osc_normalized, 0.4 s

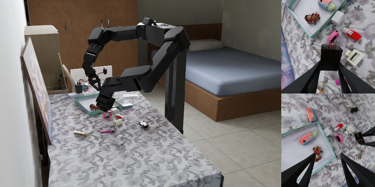R 498 -144 159, -31 41 -86, 33 89 30, 67. L 526 68 103, -1 -52 -86, -81 51 -30, 43. Base. Camera 970 1665 803, -37 -86 -34, -92 39 0

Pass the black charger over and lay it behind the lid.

[-0.128, 0.144, 0.162, 0.535, 0.197, -0.097, -0.36, -0.083, -0.080, 0.156, -0.512, -0.148, 0.057, 1.00, 0.000, 0.000, 0.000]
